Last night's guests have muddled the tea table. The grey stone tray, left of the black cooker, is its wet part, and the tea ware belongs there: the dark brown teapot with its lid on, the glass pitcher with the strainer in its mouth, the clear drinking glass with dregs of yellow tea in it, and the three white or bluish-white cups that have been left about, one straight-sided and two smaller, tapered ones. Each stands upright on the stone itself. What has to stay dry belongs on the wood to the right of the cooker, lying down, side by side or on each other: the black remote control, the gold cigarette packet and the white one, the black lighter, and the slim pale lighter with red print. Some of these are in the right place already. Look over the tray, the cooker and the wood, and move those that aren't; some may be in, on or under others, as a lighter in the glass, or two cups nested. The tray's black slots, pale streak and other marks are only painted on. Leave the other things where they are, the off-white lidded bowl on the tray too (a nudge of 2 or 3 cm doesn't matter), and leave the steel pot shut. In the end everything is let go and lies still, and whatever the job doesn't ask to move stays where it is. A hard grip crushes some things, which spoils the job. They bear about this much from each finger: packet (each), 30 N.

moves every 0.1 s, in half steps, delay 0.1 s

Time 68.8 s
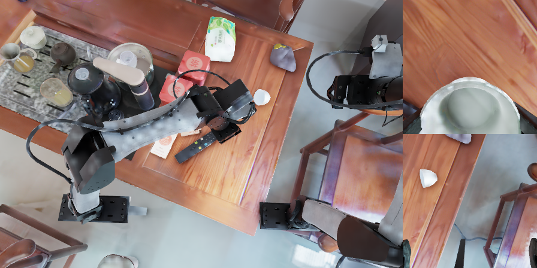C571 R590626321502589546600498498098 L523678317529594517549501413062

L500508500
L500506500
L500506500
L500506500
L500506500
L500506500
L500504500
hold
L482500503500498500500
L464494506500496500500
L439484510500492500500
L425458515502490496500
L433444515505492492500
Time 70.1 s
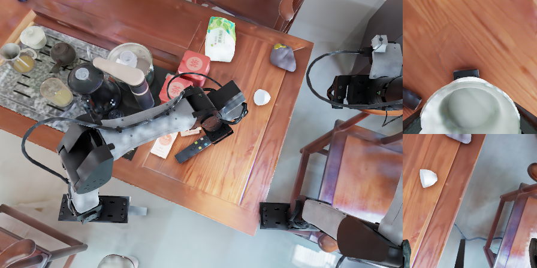C571 R590626321502589546600498498098 L516682318524596515552500414062

L433444515505492492500
L429456511504492494500
L424466509502490498500
L418468509502490498500
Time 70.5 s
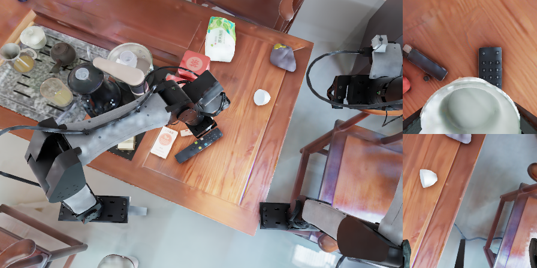C571 R590626321502589546600498498098 L504675321526595518557500418062

L416464510502490498500
L416466506502490500500
L414466506500488500500
L414470502500488500500
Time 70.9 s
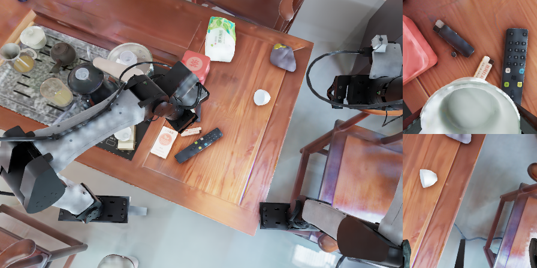C571 R590626321502589546600498498098 L491671324525594522564500423062

L414474500498488500500
L412474500498486500500
L414472500498486500500
L416474500498486502500
